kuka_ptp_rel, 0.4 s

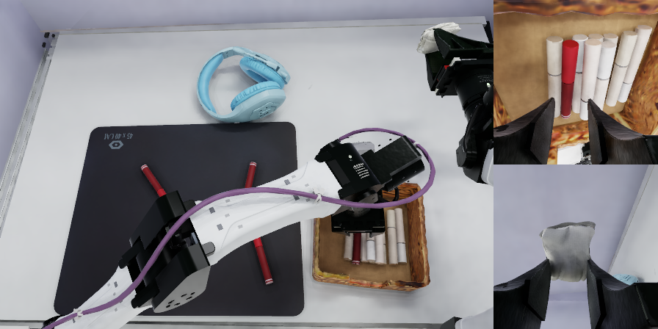R joints -10 100 50 47 -11 90, 507 -323 217, 100 2 -6, -6 0 -100, 37. L joints -64 142 130 -59 -2 -60, 222 -190 45, 17 -27 -95, -7 -96 26, 34. Camera 10 -17 737, 44 5 -89, 2 -100 -4

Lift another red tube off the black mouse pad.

R: PTP_REL {A1 0.17, A2 -0.17, A3 -0.11, A4 0.13, A5 0.52, A6 -0.06}
R: GRIP(0.0)
L: PTP_REL {A1 7.97, A2 -12.55, A3 -9.20, A4 0.11, A5 -1.48, A6 1.26}
L: GRIP(34.1)
